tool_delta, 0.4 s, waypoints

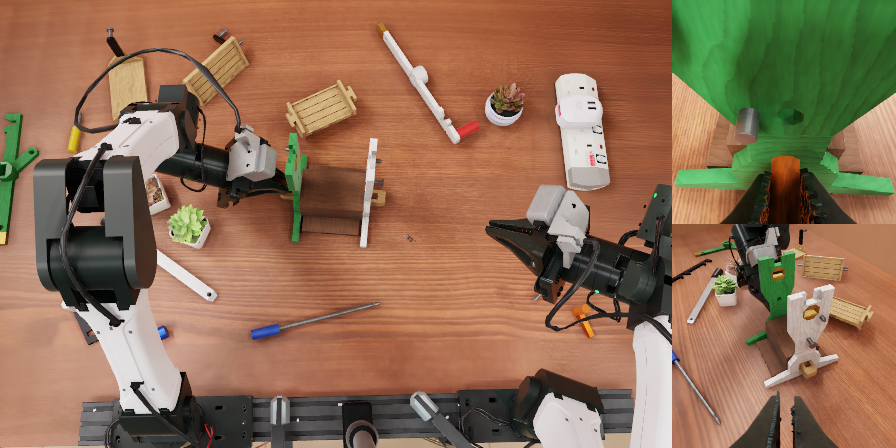R 185 643 192, -79 40 46, 50 -1 86, 6. L -94 819 321, 86 50 -6, -8 1 -100, 12. Camera 880, -1 95 30, 100 1 0

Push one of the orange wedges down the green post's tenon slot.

R499499500500500501532 L500501502500499500517
